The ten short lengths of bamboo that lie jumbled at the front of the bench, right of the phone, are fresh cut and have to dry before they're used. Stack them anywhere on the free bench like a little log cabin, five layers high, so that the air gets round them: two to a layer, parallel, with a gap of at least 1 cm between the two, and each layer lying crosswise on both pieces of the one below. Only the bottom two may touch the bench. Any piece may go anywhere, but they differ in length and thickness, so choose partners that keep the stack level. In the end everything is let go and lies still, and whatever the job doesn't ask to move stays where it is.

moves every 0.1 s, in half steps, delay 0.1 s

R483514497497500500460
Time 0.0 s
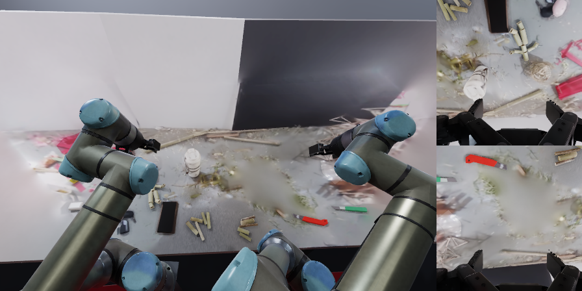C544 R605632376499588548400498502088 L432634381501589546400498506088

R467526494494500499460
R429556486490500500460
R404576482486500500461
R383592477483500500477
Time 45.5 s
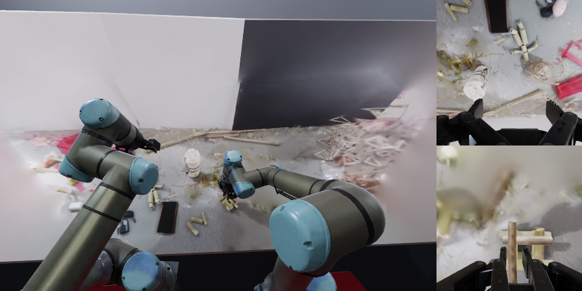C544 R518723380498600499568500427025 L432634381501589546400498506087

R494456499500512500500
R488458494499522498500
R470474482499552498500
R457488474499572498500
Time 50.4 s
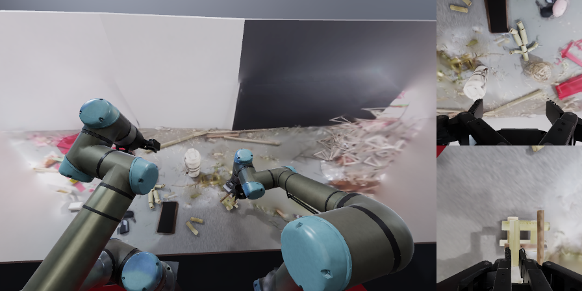C544 R529718376498600499432500574013 L432634381501589546400498506087

hold
hold
R500516500
R500530500
R500534500
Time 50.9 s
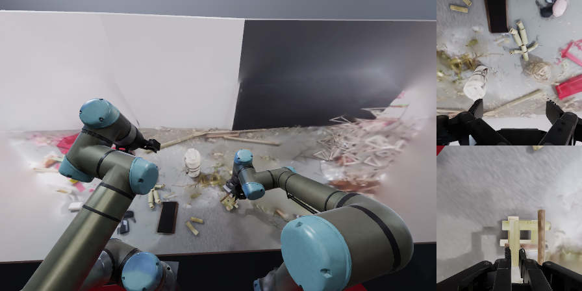C544 R529720376498600499432500574013 L432634381501589546400498506087

R500524500
R500512500500500500515
R502506499500500500515
R502502499500500500515
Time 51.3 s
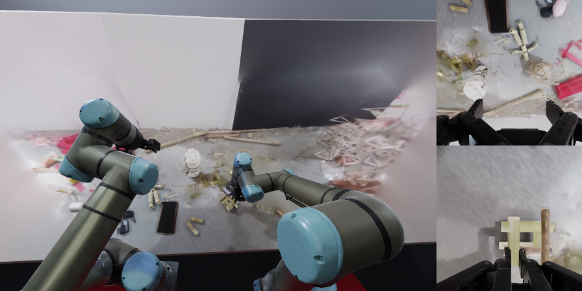C544 R529723376498600499432500574021 L432634381501589546400498506087

R500502500500500500507
hold
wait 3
R500484500
R500466500
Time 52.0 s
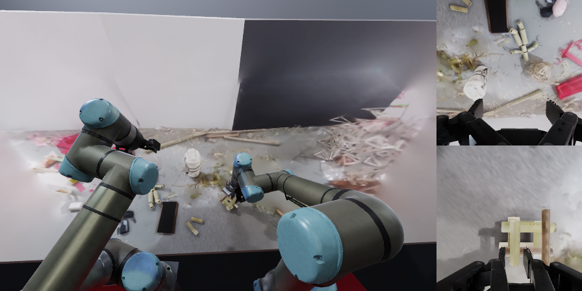C544 R529723376498600499432500574028 L432634381501589546400498506087

R491456494500492500500
R479458488500482500500
R448474468500456500500
R426488457502438499500
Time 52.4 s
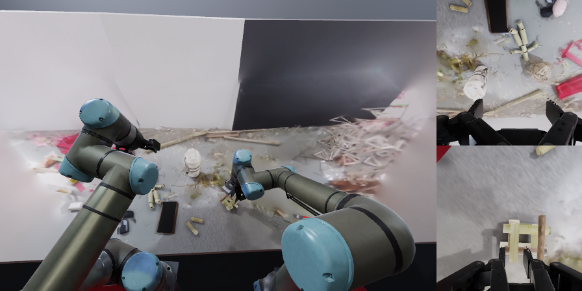C544 R526716374498600498425500566028 L432634381501589546400498506087

R401498440503416500500
R390500435503408500500
R383498428503402500500
R380500428502402499500
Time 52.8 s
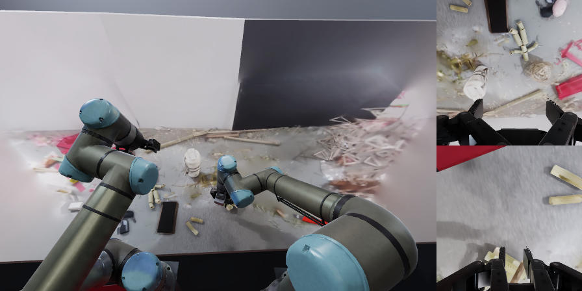C544 R510716364499600499403499524028 L432634381501589546400498506087

R383502428502400499500
R383504428502400499500
R387524431502406499500
R392540434502410499500
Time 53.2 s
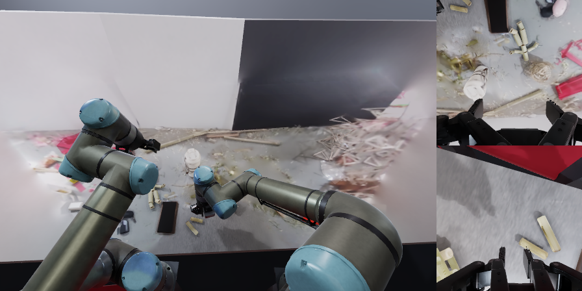C544 R486717349500600500410500455028 L432634381501589546400498506087

R419556452500434500500
R444554466500452500500
R475534486500480500500
R489514491500490500500
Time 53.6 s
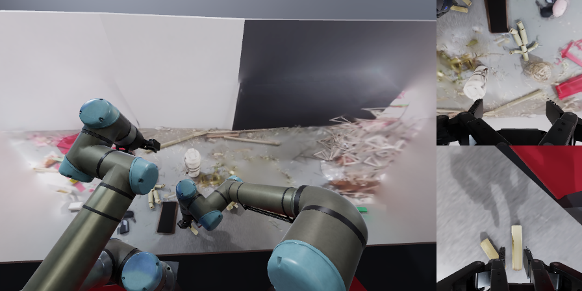C544 R475725343500600500429500430028 L432634381501589546400498506087

hold
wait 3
R500516500
R502534499
R502540499
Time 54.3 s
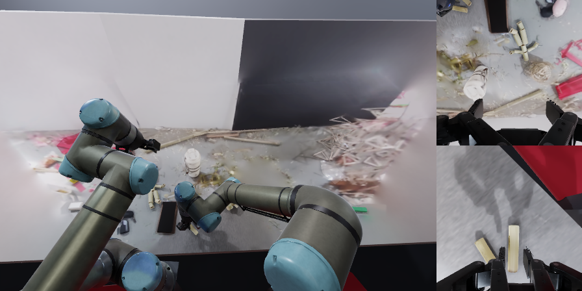C544 R474729342500600500431500428028 L432634381501589546400498506087

R502530499
R500522500
R500522500
R500518500
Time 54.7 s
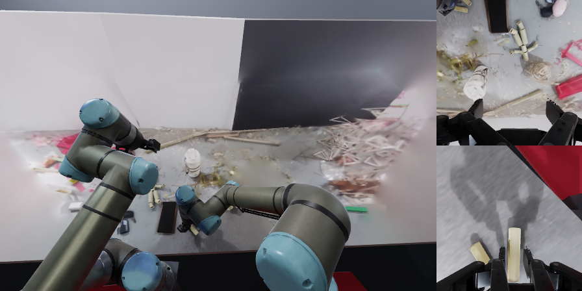C544 R474733342500600500431500428028 L432634381501589546400498506087

R502514499
R502506499500502500472
R502502499500502500472
R500500500500502500473
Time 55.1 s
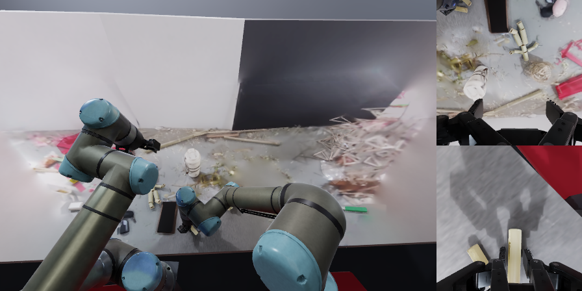C544 R474735342500600500430500428022 L432634381501589546400498506087

R500500500500500500483
R500500500500500500483
R500500500500500500483
R500482500
R500466500
R511454509
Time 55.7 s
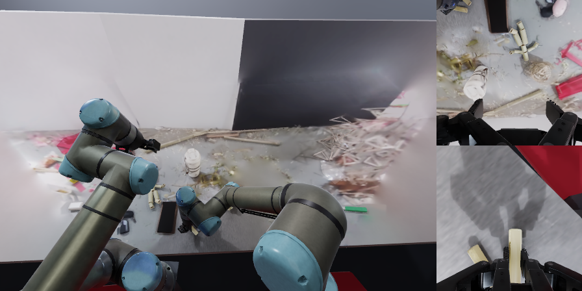C544 R474732342500600500430500429017 L432634381501589546400498506087

R523456518
R557444546499502498490
R582432564
R613428587498504497490
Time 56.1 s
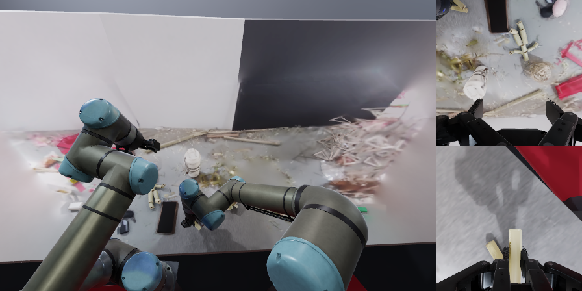C544 R483722348501600499430500429017 L432634381501589546400498506087

R626436595498504497490
R635464600498506497490
R637484599
R631504596498504497490
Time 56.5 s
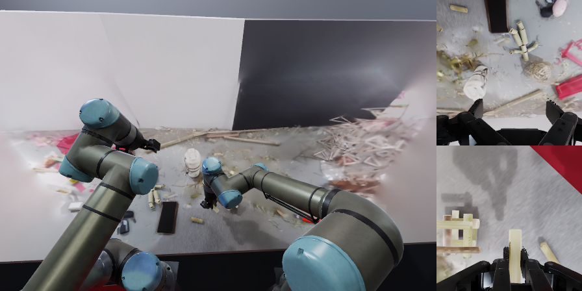C544 R506714366502600498428500431017 L432634381501589546400498506087

R625504593
R592508567498504497490
R564508548
R527506520
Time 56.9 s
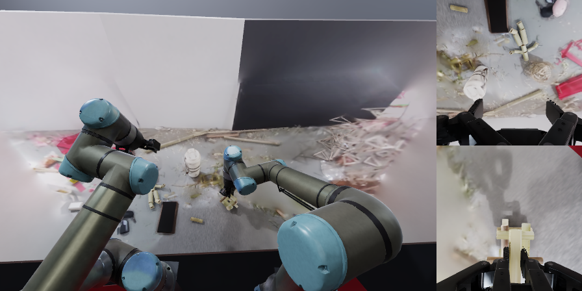C544 R523715378504600497427500432017 L432634381501589546400498506087

R514502512
hold
hold
R501512502
R501524502
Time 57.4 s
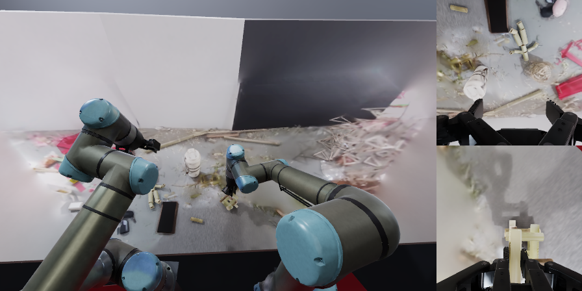C544 R525716380503600497426500432017 L432634381501589546400498506087

R503526500
R503518500
R503508500498500501514
R503506500498500501511
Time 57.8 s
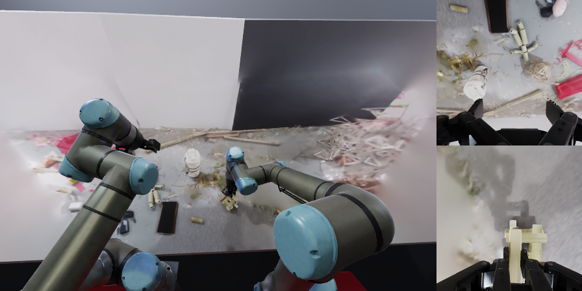C544 R525719380503600497427500432017 L432634381501589546400498506087

R502502499498500501511
hold
hold
hold
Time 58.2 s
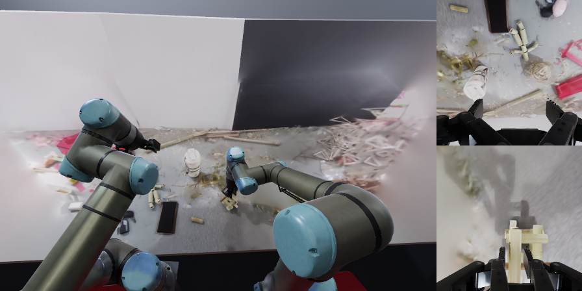C544 R525720380503600496427500432028 L432634381501589546400498506087

hold
R500486500
R500468500
R489456495502496499500
R477458489503492500500
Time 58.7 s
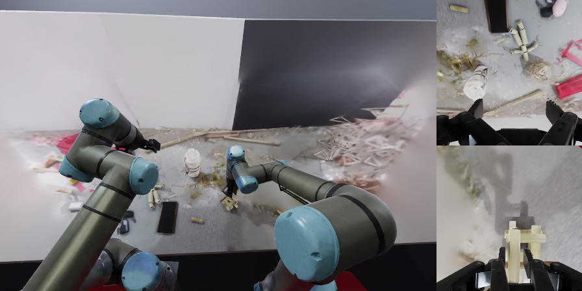C544 R525716380503600496427499432028 L432634381501589546400498506087

R446474469501480502500
R423486457502472503500
R396496439502462503500
R384498433502458503500
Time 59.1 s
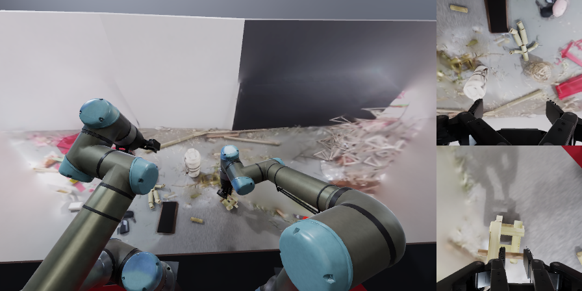C544 R513712373502600498438500422028 L432634381501589546400498506087

R376500426502454503500
R376500429502452503500
R383524431502454503500
R387546433501456502500
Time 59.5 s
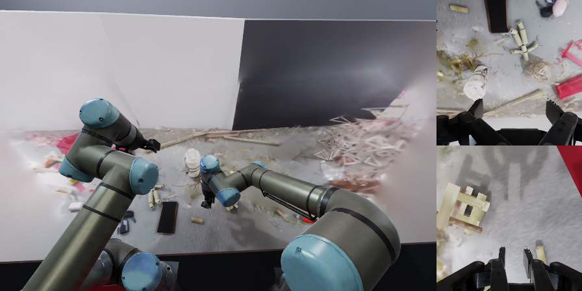C544 R492713360501600499463500407028 L432634381501589546400498506087

R417572449501470502500
R440580464501478502500
R474556484501490502500
R486524490
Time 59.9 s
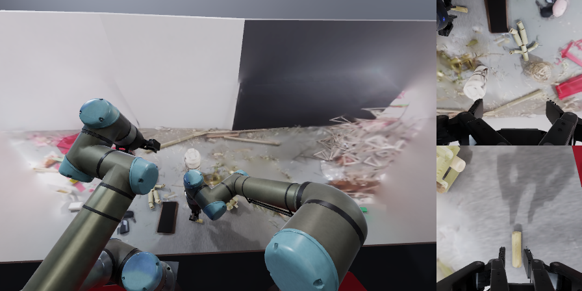C544 R480726353500600500478500402028 L432634381501589546400498506087

R498500497
hold
hold
hold
hold
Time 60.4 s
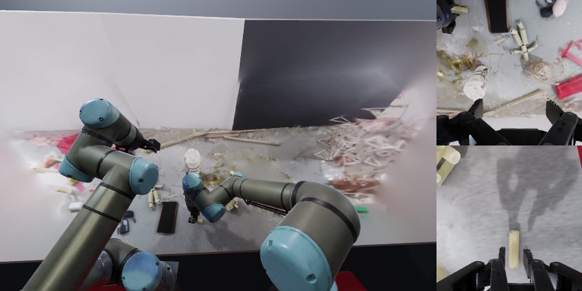C544 R479726352500600500478500402028 L432634381501589546400498506087

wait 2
R500516500
R500534500
R500540500
R500532500
R500522500
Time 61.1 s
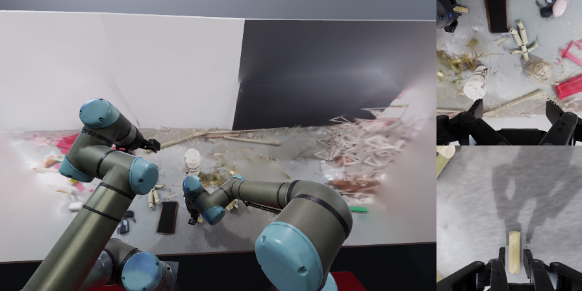C544 R479732353500600500478500402028 L432634381501589546400498506087

R500522497
R500518497
R502514499
R502506499499502498472
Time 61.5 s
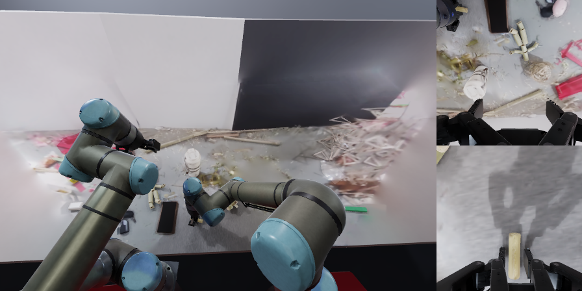C544 R479734352500600500479500402028 L432634381501589546400498506087

R502502499499502498472
R502502499500502500473
R501502502500500500483
R501502502500500500483
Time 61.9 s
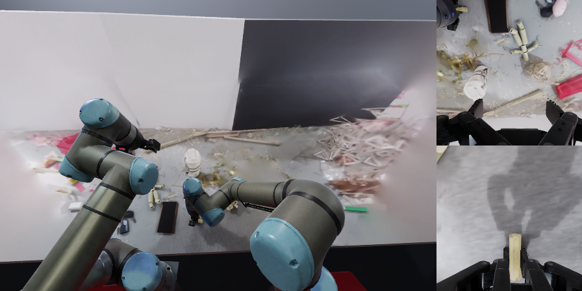C544 R479735352500600500478500402017 L432634381501589546400498506087

R500502500499500498483
hold
hold
hold
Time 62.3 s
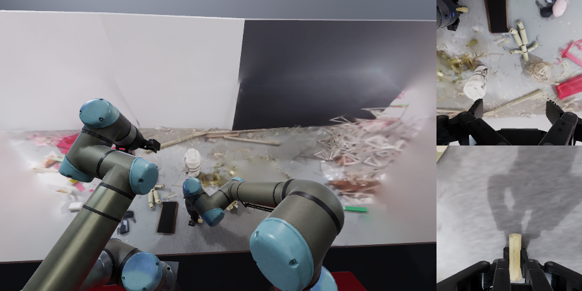C544 R479735352500600500478500402017 L432634381501589546400498506087

hold
R502484499
R502466499
R513454508500506500490
R523456515500510500490
R557428536499526498490
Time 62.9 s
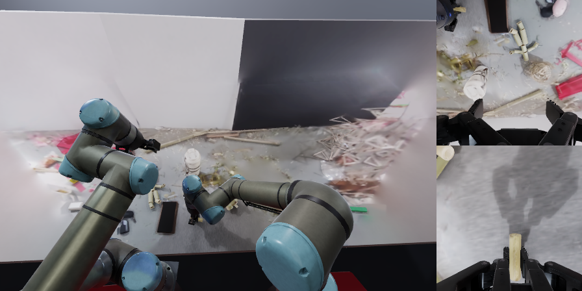C544 R481728353500600500476500403017 L432634381501589546400498506087

R582398547499538498490
R613400567499552498490
R625428573498556497490
R630470572497558495490
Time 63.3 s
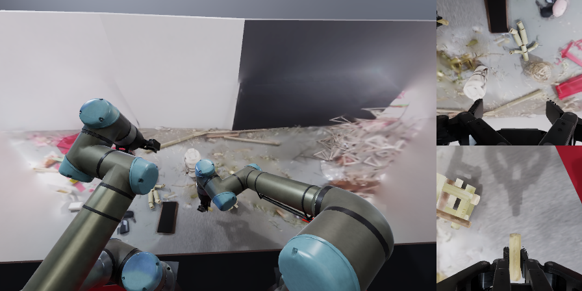C544 R495714361501600499454499411017 L432634381501589546400498506087

R623490567498556494490
R592508550500542497490
R564510535500528497490
R529506516500512500490
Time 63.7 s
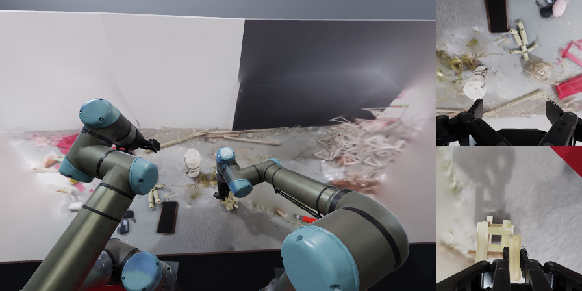C544 R516712373503600497428500430017 L432634381501589546400498506087

R513502508500506500490
hold
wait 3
R503512500
R503526500
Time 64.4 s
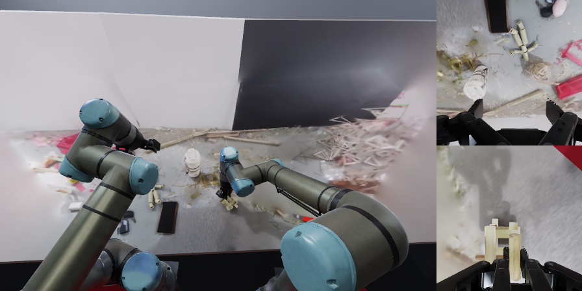C544 R518713374503600497426500432017 L432634381501589546400498506087

R503534500
R502534499
R502524499
R500516500
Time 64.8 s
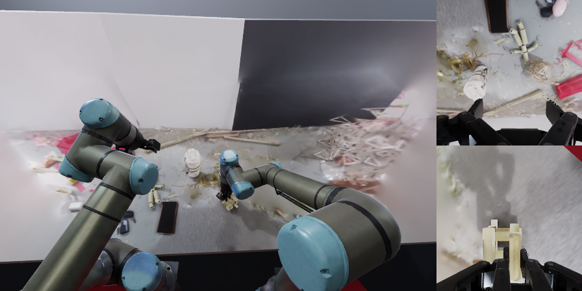C544 R518719373503600497426500432017 L432634381501589546400498506087

R500508500499500498514
R500504500499500498508
R500502500500500500508
hold
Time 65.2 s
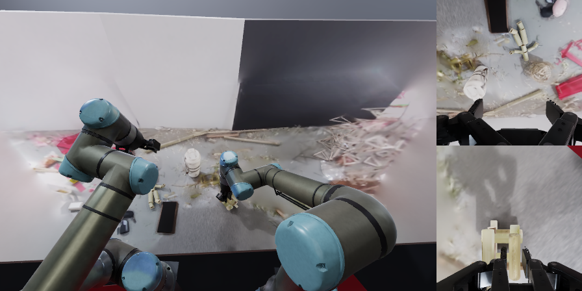C544 R518719373504600497426500433024 L432634381501589546400498506087

hold
hold
hold
R500480500
R500462500
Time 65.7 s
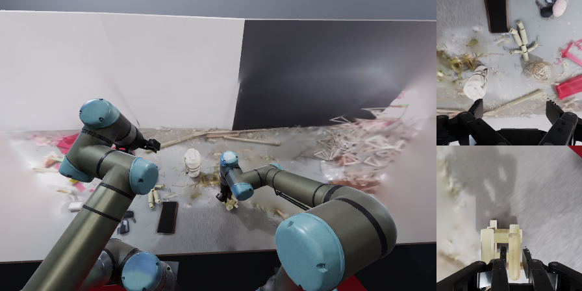C544 R518719373503600497426500432025 L432634381501589546400498506087

R494450509
R488456514
R473422531502500503540
R460386541506500505540
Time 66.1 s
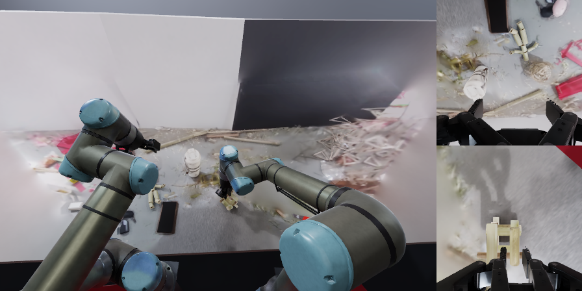C544 R516710376503600497426500433026 L432634381501589546400498506087

R460408541506500505540
R468464528504500502540
R484504512501500502536
R492502506501500502524
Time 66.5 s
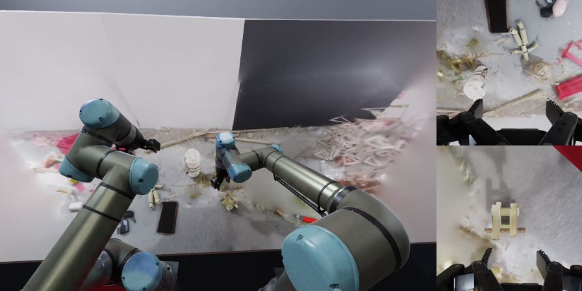C544 R511698382501600500426500433070 L432634381501589546400498506087

R499500498498500501512
hold
hold
hold
